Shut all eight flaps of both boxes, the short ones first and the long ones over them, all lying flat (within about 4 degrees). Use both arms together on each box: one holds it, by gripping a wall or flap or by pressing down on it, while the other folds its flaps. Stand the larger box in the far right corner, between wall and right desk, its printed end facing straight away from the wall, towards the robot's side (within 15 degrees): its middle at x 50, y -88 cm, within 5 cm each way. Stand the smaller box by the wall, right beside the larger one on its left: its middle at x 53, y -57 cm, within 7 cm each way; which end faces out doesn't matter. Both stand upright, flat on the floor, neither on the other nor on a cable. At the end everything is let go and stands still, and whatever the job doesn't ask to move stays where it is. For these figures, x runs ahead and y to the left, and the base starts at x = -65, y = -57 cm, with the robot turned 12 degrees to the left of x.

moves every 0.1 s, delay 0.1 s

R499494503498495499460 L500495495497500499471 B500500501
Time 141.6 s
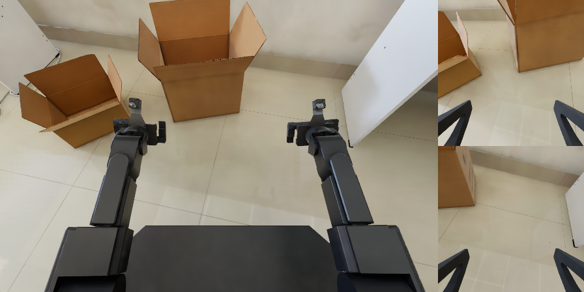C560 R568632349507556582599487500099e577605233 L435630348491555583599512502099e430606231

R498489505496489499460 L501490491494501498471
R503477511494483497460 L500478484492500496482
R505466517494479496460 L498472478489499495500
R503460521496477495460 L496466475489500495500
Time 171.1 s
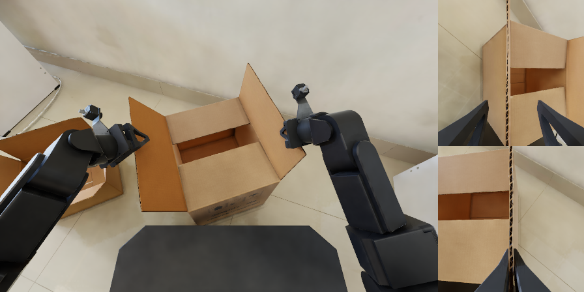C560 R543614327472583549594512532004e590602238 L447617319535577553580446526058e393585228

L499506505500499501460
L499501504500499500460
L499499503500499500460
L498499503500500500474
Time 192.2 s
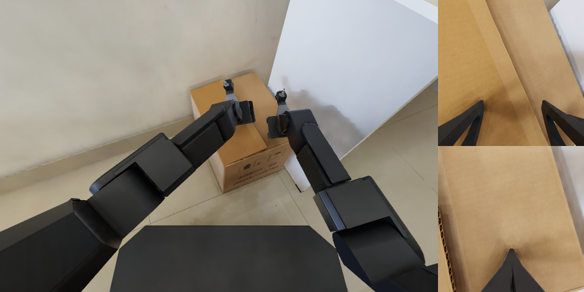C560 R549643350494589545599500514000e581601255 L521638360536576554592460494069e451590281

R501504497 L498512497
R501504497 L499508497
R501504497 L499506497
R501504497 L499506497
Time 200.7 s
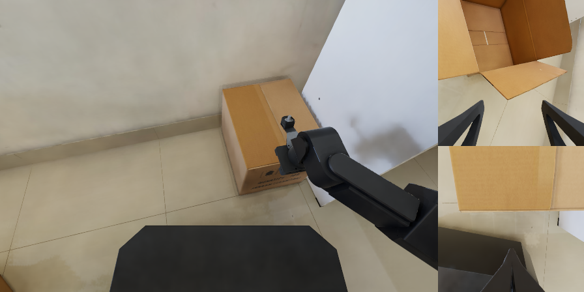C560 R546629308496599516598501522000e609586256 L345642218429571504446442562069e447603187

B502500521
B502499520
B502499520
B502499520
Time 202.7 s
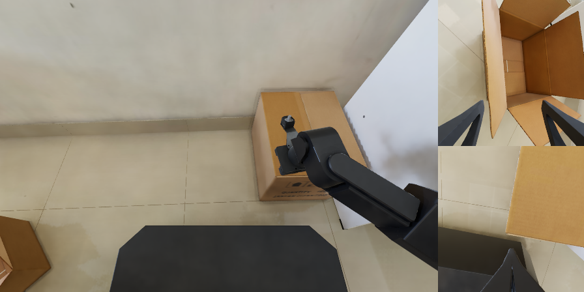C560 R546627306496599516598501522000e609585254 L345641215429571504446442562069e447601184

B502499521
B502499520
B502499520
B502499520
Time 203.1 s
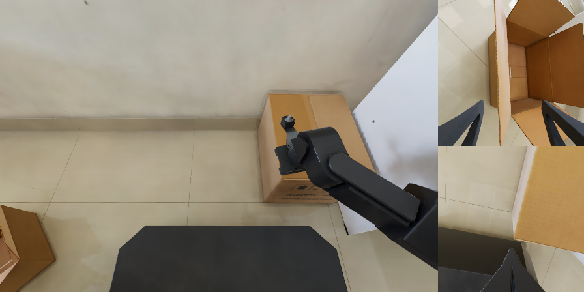C560 R547627307496599516598501521000e610585255 L346641217429571505447442562069e447601186

B502499520
B502499515
B502500509
hold
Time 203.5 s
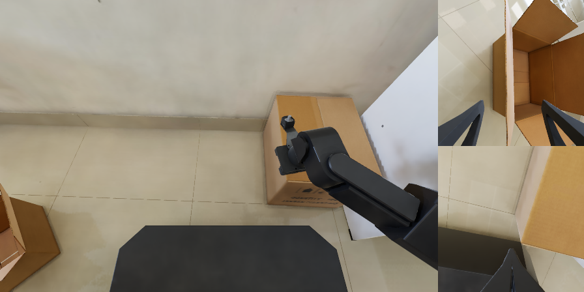C560 R547627307496599516598501521000e610585254 L346641217429571505447442562069e447601186

hold
hold
hold
L494510499503500503500
L487519499507500505500
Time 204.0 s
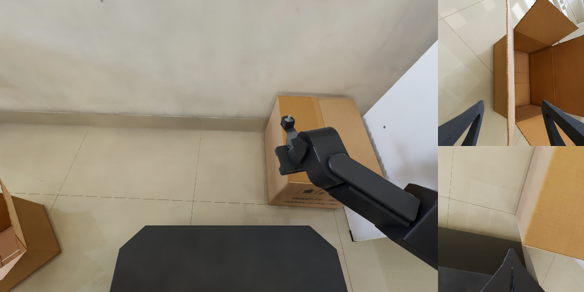C560 R551629306496599516598501521000e614586254 L349641218428569506449441563069e451603186

L485537497508498502500
L481544500507498502500
L480540506504499499500
L482535508501498497500
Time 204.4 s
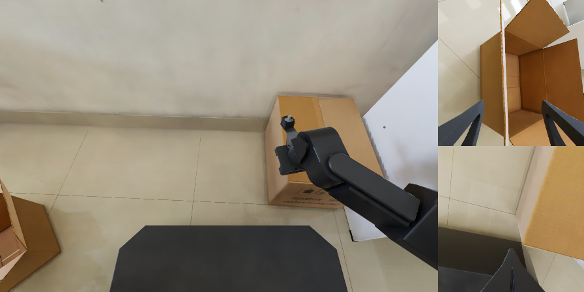C560 R551629306496599516598501521000e614586254 L340653219423562513454431557069e448604190

L488524507
L494517507
L500510503501500498460
L501506503501500498460
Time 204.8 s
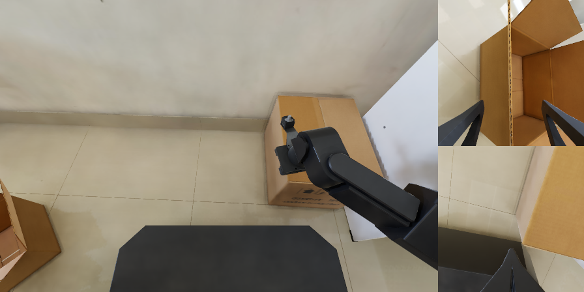C560 R551629306496599516598501521000e614586254 L336659220423563511453432556057e442604193

L501502504501500499460
L500501504501500500464
L500501505501500500480
L501502504
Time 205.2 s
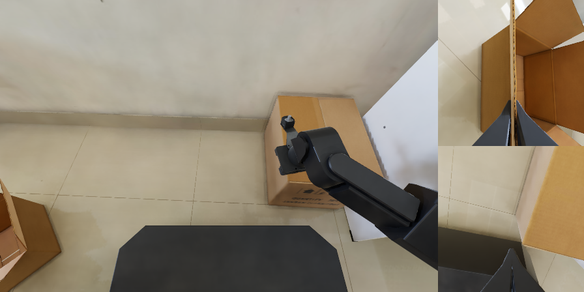C560 R551629306496599516598501521000e614586254 L336659220423563511452432556002e442604193

L501501504
L501501503
L501500503
L501500502
L500500502
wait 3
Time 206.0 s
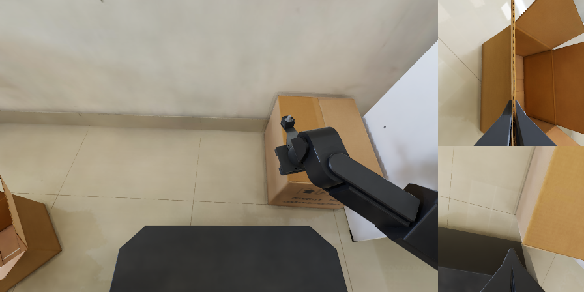C560 R551629306496599516598501521000e614586254 L336659221423563512452432555002e442604194

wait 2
R499500499 L503496503500501500498
R498501498 L505493506500502500498
R497501497e504491510 L509492513500506500498
R496502496e506488514 L513493516500509501498
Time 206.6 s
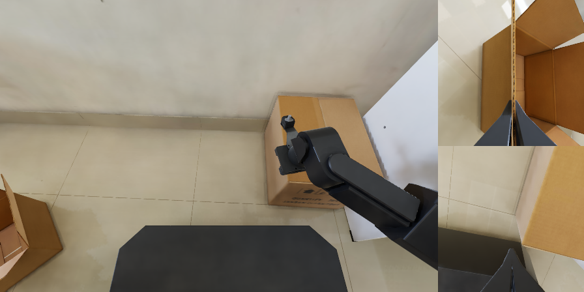C560 R551629306496599517598501520000e614586255 L337659223424564513453432556002e442604193

R498501496501498499500 L522497522499513501498
R500502496 L528500524499515501498
R496504492500499500500e503493508 L530499527499516501498
R494504491e502491511 L529497528498517501498
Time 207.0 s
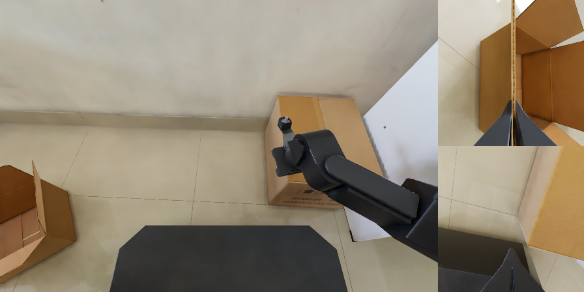C560 R549629306495598518598501521000e614584258 L344658235428563528463431562003e445604192

R495503491501498499500 L528496529499517501498
R495502493 L528496528499517501498
R493505490501499500500e498497506 L530497527499517501498
R490506488e497497508 L530497527499517501498
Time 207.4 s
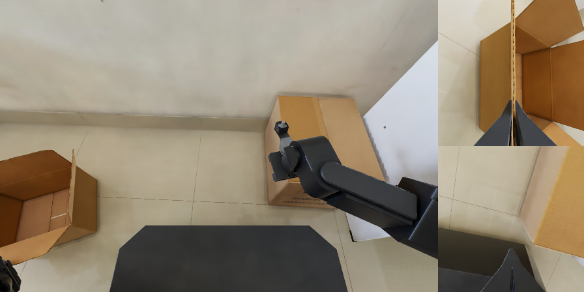C560 R546631303495598521598500521000e614582261 L356658250438563546482431570002e447603189

R489505487501497500500 L530498527499516501498
R489503491503498501500 L531498527499516501498
R487506487 L532498527499517501498
R483508483500499501500e490504505 L533498527499517501498
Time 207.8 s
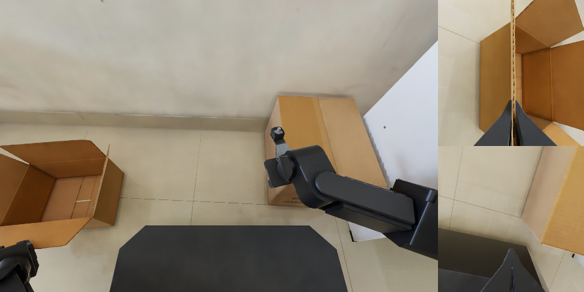C560 R543632301495597524597499523000e613583263 L367658263451563559498431572002e447603188

R481509481500498502500e489504507 L532498526499517501498
R482507483501497501500 L533497527500517501498
R484504488502498501500 L533498527500517501498e502500501
R482506486501498502500 L533498526500517502498e501501503
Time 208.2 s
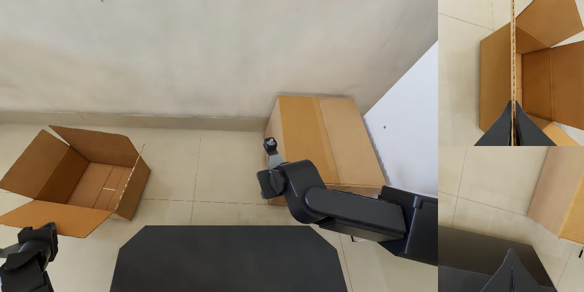C560 R538635295494596527597499524000e609585263 L380658275467564569516431571002e446603188

R483507484501498502500 L534497527500516501498
R484509481e488508500 L537497531500517501498
R484509481500499501500e487508501 L538494533501517501498
R483507483501498501500 L538494533501517501498
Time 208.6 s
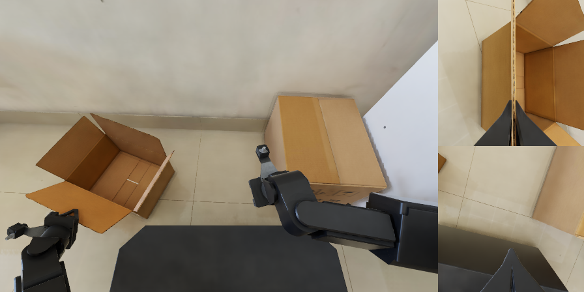C560 R533637290493595529597500525000e605588263 L395659285484565575531432566002e445603190

R484506487 L537493532501517502498
R486509484500498501500 L538494531501517502498
R488510484 L540493530502516501498
R490510484500499500500 L541494529502516501498
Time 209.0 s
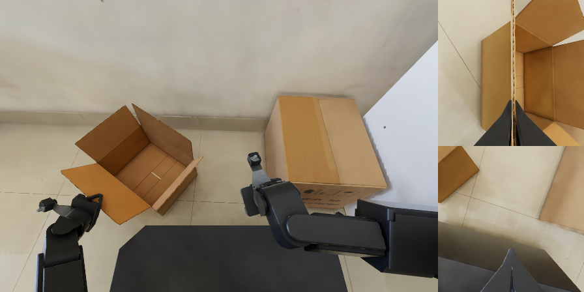C560 R528637288490594533596501527000e602590263 L409659296499564577544431558002e443604193

R489509487 L541495528501516502498
R491511487 L542496526501516501498
R493511489500500499500 L542496525501515501498
R494511490 L542498522500514501498
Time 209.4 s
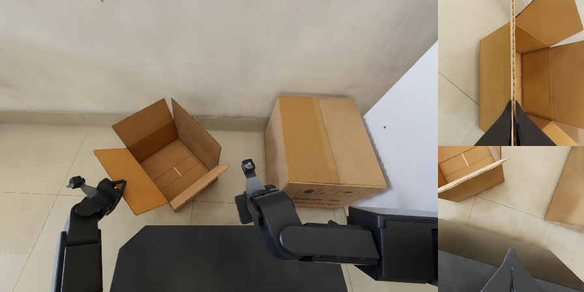C560 R524638285488593535596501529000e599592262 L426658307516563576556431546002e442606199

R495511488 L543499520500514501498
R495509491500500499500e493509487 L544499519500513501498
R496509492e495509486 L538500516500511500498
R498511491 L531501513501509499498
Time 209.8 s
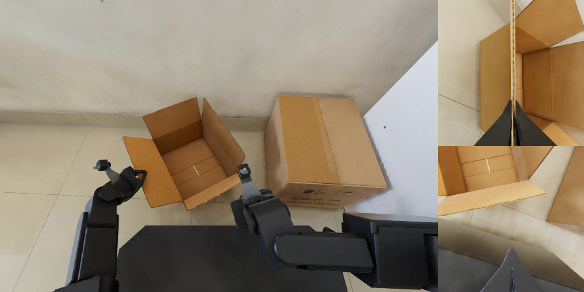C560 R522639282488592536595501530000e597594260 L442657315529563571564432534002e442607206

R498507497 L522505508500506500498
R498506498 L516509504499503500498
R500506498 L509505501
R501506497 L506502499
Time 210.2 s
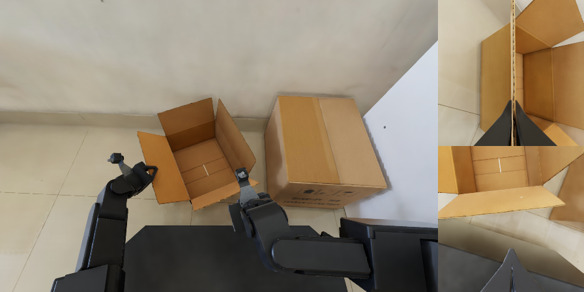C560 R520640281488593536595501530000e596596258 L449659318535564569567431529002e442608210

R501506497 L505500499
R501506497 L505500499
R501506497 L505500499
R501504498 L505500499
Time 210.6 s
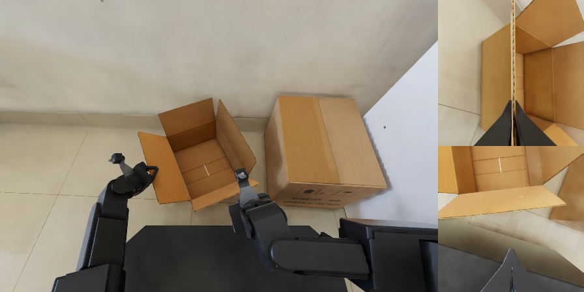C560 R521641281488593536596501530000e596596258 L450659318535564569567431529002e442608210

L504500499
L501500499
hold
hold
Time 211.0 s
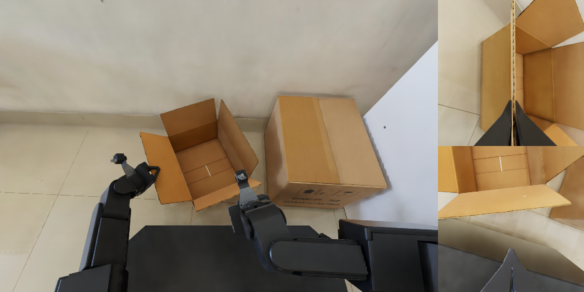C560 R521642280489593535596500529000e595596257 L451659318536563569566431529002e443608210

hold
R499514506501499500500
R498527512
R500543518499499498500
R499548524
R495528536
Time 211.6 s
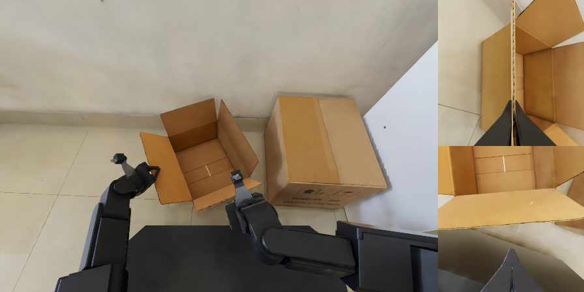C560 R518655287486592536594502533000e593598256 L451660318536563569566431529002e443608210

R491506542
R479488558
R474483573503500501500
R476506571e464493531
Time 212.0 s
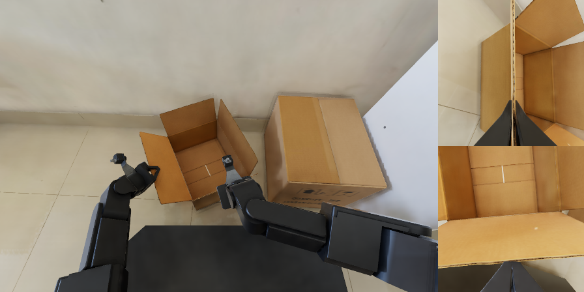C560 R512656301487593534595502532000e586598262 L451659318535563569566431529002e443608210

R480524564e460496523
R490544545499503497500
R498551535500502496500
R507541520499502497500
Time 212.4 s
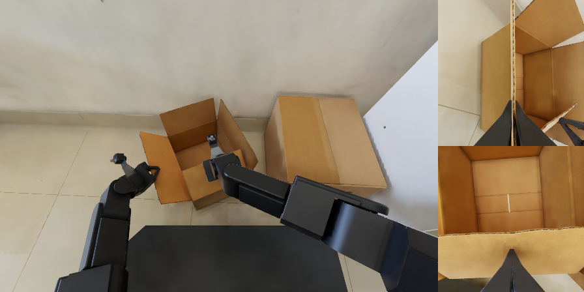C560 R500668323484592536594503534000e570597270 L451659318535563569566431529002e443608210

R511528511498503496500
R507514509
R503510508
R499502508
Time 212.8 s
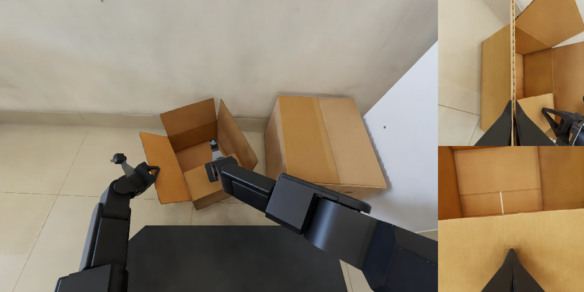C560 R503677324488593535595500532000e565597271 L451659318535563569566431529002e443608210

R501499507
R503499505
R503498505
R503498505
R502499505
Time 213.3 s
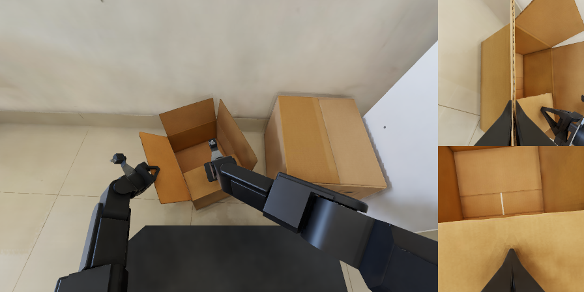C560 R502677325488593534595500532000e564597271 L450659318535563569566431529002e443608210

R502498505
R503498504
R503499503
R502498504
R502498503
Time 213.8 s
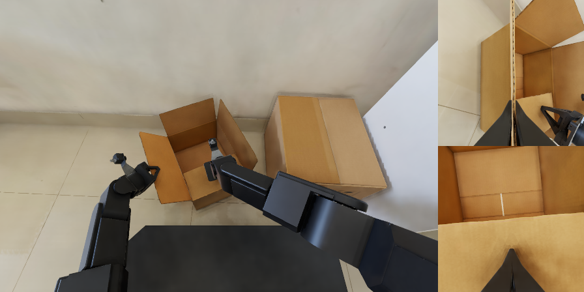C560 R503677325488593535595500532000e563596272 L451659318535563569566431529002e443608210

R501498502
hold
R498499499
R498499499
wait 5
R500493499 L500495500
R500486498 L500491500
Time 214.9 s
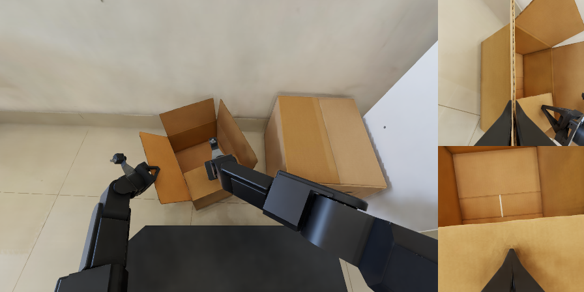C560 R503677326489593535595500531000e564596272 L451659318535563569566431529002e443608210

R498474499502502501500 L502492500501503500498
R499468499502504501500 L503497498501506500498
R494468504502502502500 L502501495500508501498
R491470512503500502500 L502503494499510501498
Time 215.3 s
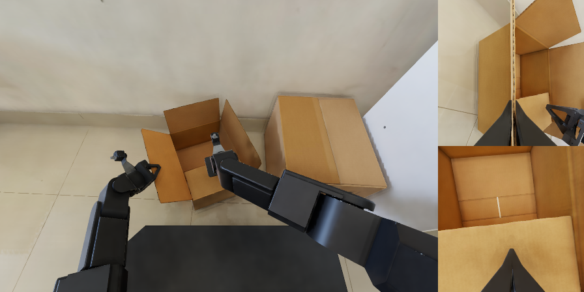C560 R504669325491593535597500526000e567596272 L453656319539562568568430525002e442608210

R497473519503502501500 L502505494498512501498
R501473522504504501500 L504506494498513501498
R506476521503505501500 L506504495499514501498
R511477521503505501500 L507502498499514501498
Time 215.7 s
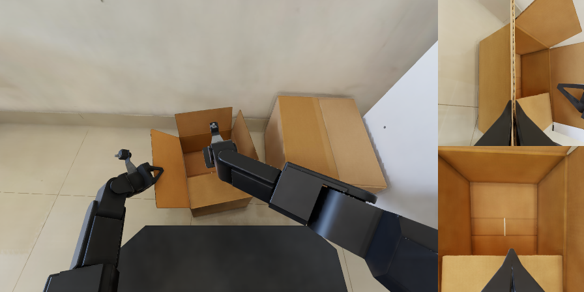C560 R503660331492593537598500522000e567594276 L456657316550563560571431513002e437607212

R516475526503505501500 L505502500499512501498
R520475529503504501500 L505503500499511500498
R519475534503502501500 L504503499499509500498
R516476536503499500500 L502503499499507501498
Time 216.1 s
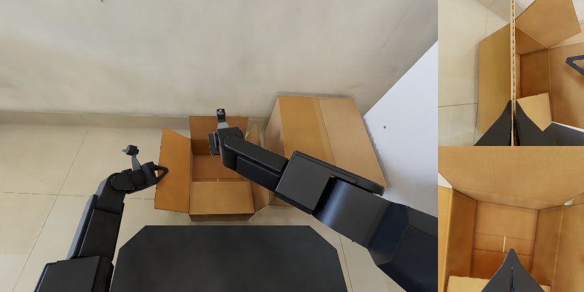C560 R509652341493592539599501517000e570589280 L460657315560562550572431500002e432606216

R512478538503497500500 L499507499499504501498
R511483539502497499500 L497510500
R514485545 L496509500
R513483552e487477523 L496505500
